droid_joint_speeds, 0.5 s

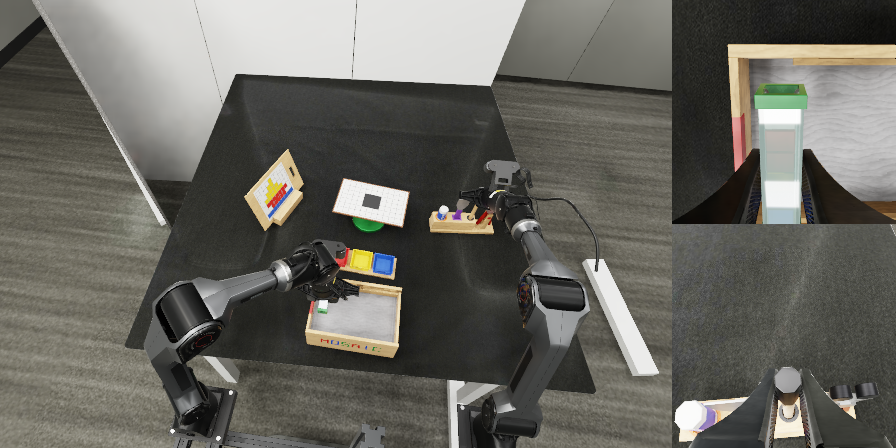R joints 1 113 -92 -3 23 2, 568 -357 172, 74 -4 -68, -5 -100 0, 12. L joints -46 101 -72 8 59 -48, 251 65 131, 14 -4 -99, -10 -99 2, 21. Camera -137 33 999, 57 2 -82, 6 -100 2

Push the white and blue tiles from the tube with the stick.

[0.01, -0.06, -0.17, 0.00, 0.23, 0.00, 1.00, 0.13, -0.18, 0.30, 0.99, -1.04, -0.37, 1.00]
